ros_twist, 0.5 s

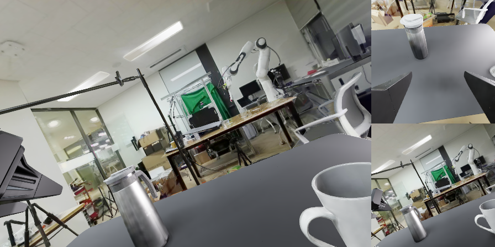R 352 2 277, 76 1 -64, 1 -100 1, 86. Camera 210 -305 278, 94 35 0, 32 -84 -44

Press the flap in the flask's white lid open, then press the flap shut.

twist: {linear: {x: 0.105, y: 0.033, z: 0.027}, angular: {x: 0.00, y: -0.05, z: 0.08}}
gripper: {position: 0.086}
